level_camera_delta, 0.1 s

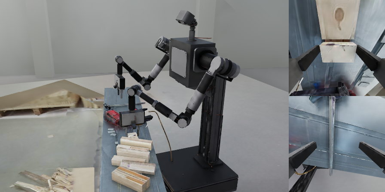R -201 779 2154, -2 100 -2, -35 1 94, 82. L -76 841 1577, 0 100 1, -96 0 -30, 67. Camera 872, 0 34 94, 100 0 0

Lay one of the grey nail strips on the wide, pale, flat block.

R499498498500500500499 L499497501500500500499
